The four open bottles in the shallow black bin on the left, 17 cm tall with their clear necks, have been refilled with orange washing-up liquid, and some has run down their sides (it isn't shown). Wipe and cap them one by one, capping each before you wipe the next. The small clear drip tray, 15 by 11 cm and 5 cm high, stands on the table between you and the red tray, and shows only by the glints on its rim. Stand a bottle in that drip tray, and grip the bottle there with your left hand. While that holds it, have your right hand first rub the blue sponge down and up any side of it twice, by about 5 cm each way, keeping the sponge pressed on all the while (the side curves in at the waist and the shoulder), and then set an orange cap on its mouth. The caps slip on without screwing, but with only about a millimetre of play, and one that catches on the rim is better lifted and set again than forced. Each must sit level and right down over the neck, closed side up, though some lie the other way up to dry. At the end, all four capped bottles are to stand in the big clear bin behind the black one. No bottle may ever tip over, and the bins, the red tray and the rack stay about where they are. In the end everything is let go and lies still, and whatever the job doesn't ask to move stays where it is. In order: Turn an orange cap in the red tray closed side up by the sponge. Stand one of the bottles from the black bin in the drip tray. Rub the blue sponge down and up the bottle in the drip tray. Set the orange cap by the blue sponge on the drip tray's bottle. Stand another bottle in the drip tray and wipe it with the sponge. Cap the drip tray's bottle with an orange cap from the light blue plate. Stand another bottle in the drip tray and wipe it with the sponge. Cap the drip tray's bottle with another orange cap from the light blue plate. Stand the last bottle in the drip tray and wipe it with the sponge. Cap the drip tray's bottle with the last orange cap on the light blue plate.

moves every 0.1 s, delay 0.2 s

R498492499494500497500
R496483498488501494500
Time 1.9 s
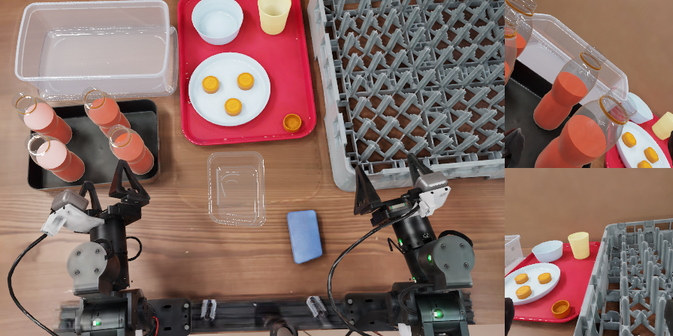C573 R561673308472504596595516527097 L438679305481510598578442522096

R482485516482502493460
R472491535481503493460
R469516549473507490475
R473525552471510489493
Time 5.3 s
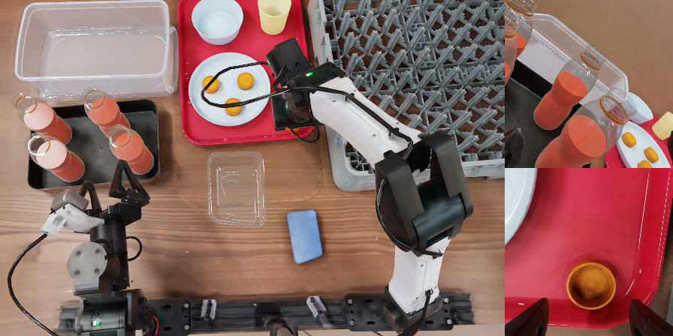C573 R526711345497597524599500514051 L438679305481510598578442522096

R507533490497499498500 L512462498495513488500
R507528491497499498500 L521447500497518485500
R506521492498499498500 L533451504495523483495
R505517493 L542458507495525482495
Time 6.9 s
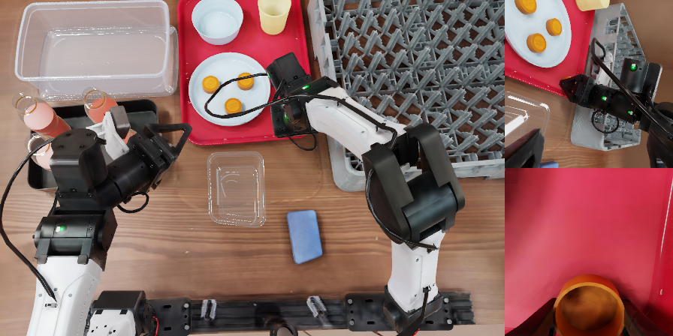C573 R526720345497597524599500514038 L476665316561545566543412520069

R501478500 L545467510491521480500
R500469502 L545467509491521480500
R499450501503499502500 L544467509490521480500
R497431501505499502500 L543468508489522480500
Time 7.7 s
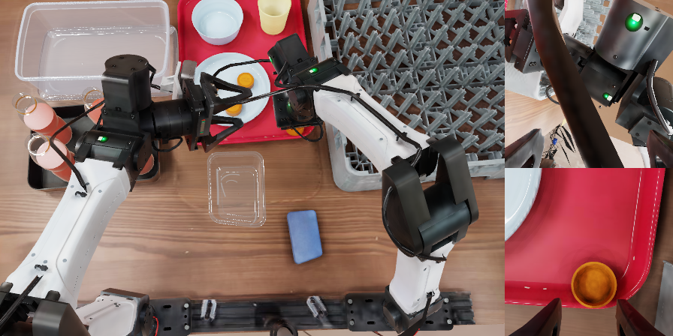C573 R526706343497597522599500514035 L501657325591529529521406529069

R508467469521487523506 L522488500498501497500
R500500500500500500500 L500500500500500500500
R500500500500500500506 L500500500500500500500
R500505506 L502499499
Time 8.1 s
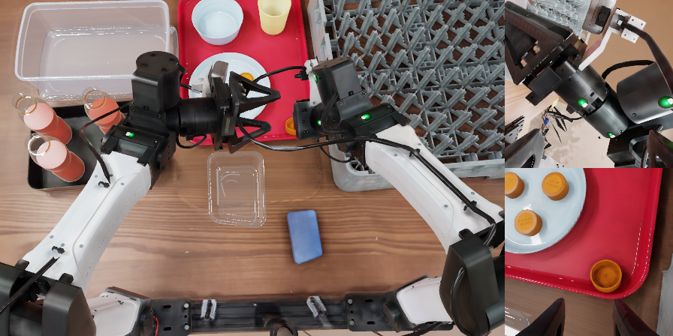C573 R528690338470583546595521524030 L512655323596523518516407533069

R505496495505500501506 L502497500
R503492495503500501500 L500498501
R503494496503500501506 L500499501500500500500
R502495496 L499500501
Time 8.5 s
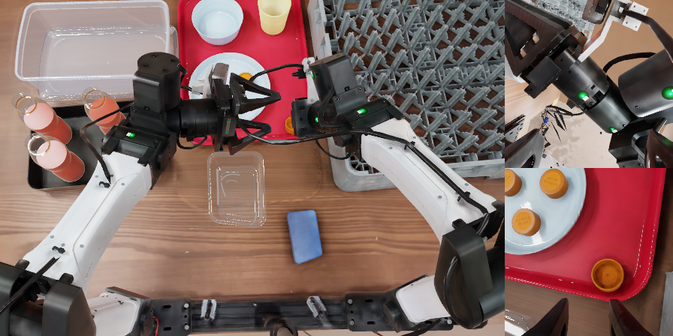C573 R527692340471585545595520524025 L512656322596524518517407534069

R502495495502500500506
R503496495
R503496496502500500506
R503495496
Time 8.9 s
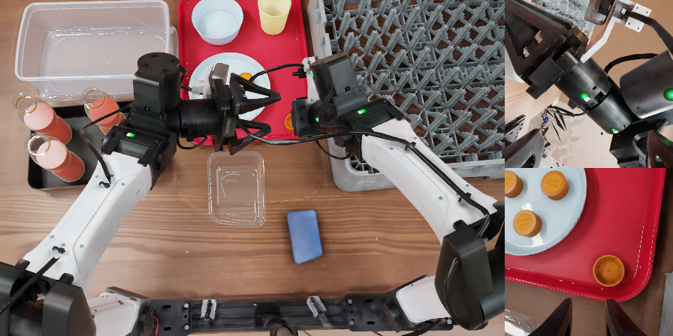C573 R527692340470584545595521524020 L512656322596524518517407534069

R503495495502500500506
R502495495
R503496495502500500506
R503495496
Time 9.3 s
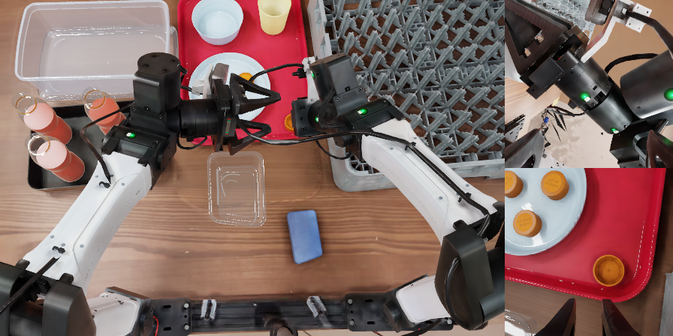C573 R527692340470584545595521524016 L512656322596524518517407534069

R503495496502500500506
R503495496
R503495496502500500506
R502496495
